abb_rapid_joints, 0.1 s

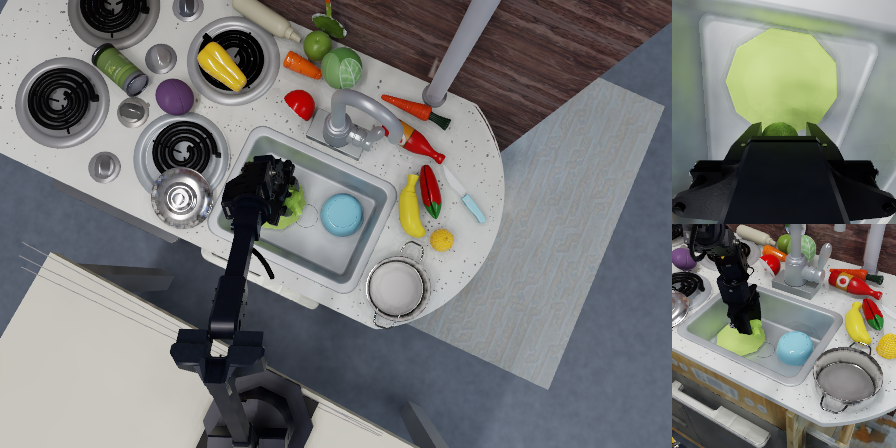R joints 24 31 12 -9 52 -70, 327 117 52, 1 -14 -99, 99 17 -2, 35. Camera 243 -9 905, 10 4 -99, 43 -90 0
MoveAbsJ [23.8,31.1,11.6,-9.4,51.8,-70.0], vmax, fine, tool0;
g_MoveTo 35.1;

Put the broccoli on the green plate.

MoveAbsJ [27.5,34.4,4.9,-9.2,54.1,-72.8], vmax, fine, tool0;
g_MoveTo 0.0;
